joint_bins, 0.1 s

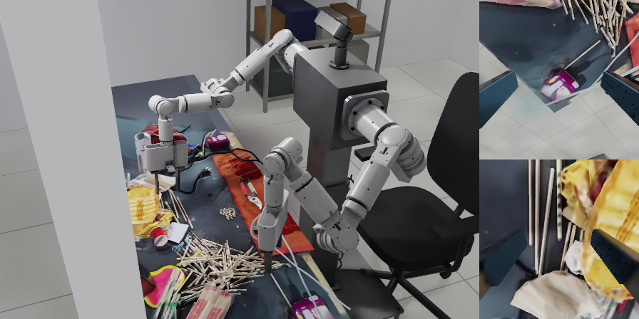R joints -34 95 83 -43 15 91 -88, 585 -171 72, 10 22 -97, 99 11 13, 72. L joints -143 -65 124 -108 -62 133 -16, 414 438 230, -3 1 -100, -62 -78 1, 94. Camera 869 1410 1292, -28 -78 -56, -94 34 0

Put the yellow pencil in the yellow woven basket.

128 128 128 128 128 128 128 196 128 128 128 128 128 128 128 255
